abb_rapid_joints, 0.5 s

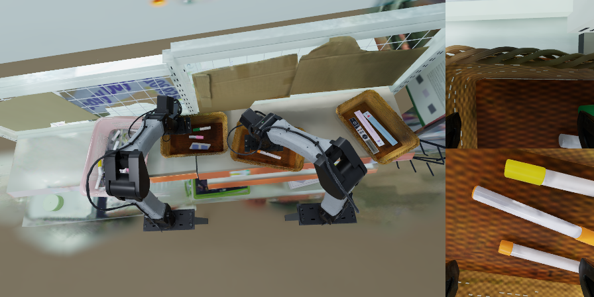R joints 41 107 75 -56 3 44, 268 -90 56, 6 -1 -100, -5 -100 1, 98. L joints -7 104 66 -34 -2 -8, 387 271 45, 31 1 -95, 3 -100 0, 98. Camera -24 -4 957, 31 8 -95, -4 -99 -10
T_ROB_R: MoveAbsJ [40.7,106.9,75.2,-56.1,2.7,43.7], vmax, fine, tool0;
T_ROB_R: g_MoveTo 98.2;
T_ROB_L: MoveAbsJ [-6.6,104.2,65.9,-33.9,-2.3,-8.1], vmax, fine, tool0;
T_ROB_L: g_MoveTo 98.1;

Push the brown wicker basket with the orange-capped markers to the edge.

T_ROB_R: MoveAbsJ [27.0,101.0,68.2,-55.0,1.6,28.2], vmax, fine, tool0;
T_ROB_L: MoveAbsJ [-6.6,104.1,65.4,-33.6,-2.3,-8.0], vmax, fine, tool0;
T_ROB_L: g_MoveTo 98.2;
